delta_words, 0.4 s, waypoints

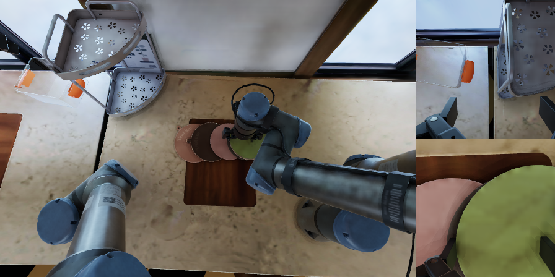R 129 743 217, 4 100 0, 100 -4 -5, 88. L -462 328 301, 0 89 46, 100 1 -1, 88. Camera 758, -1 96 29, 100 1 0

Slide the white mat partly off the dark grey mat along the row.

R right 20 down 1
